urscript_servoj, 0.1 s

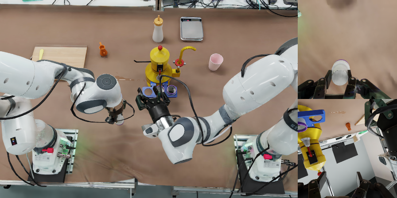R joints 36 14 61 -136 -108 96 -19, 188 46 291, 90 40 -14, -34 88 33, 69. L joints -68 -14 -3 -163 -4 150 -129, 122 187 112, 1 2 -100, 87 -50 -1, 37. Camera -285 17 1158, 44 2 -90, 3 -100 -1
servoj([0.6206, 0.2454, 1.0603, -2.3815, -1.8897, 1.6801, -0.3289]) # right
rq_move(48) # right
servoj([-1.1820, -0.2378, -0.0554, -2.8457, -0.0779, 2.6096, -2.2446]) # left
rq_move(144) # left

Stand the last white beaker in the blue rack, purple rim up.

rq_move(47) # right
servoj([-1.1655, -0.4435, 0.0360, -2.8949, -0.1232, 2.4612, -2.1120]) # left
rq_move(255) # left
